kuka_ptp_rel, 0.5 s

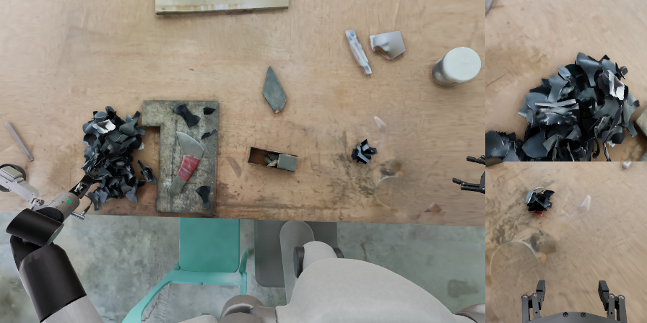R joints -50 57 51 -103 27 17 74, 299 -402 134, 39 58 -71, 82 -57 -3, 69. L joints -96 106 104 -69 -122 54 16, 281 741 139, 43 18 -89, 74 -63 23, 25. Camera 301 192 855, 4 8 -100, -1 -100 -8

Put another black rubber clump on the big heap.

L: PTP_REL {A1 5.41, A2 -2.04, A3 2.04, A4 2.38, A5 2.89, A6 -3.78, A7 -8.86}
L: GRIP(17.7)
